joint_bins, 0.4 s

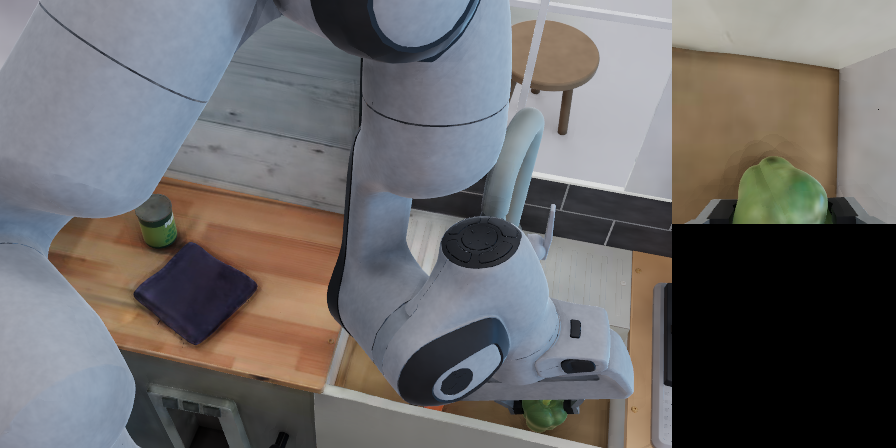R joints -32 48 -19 -140 2 202 -4, 253 -408 109, 1 -37 -93, 5 -93 37, 46. Camera -229 -294 949, 62 16 -77, 25 -97 0

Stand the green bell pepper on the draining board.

128 128 127 128 126 128 130 135
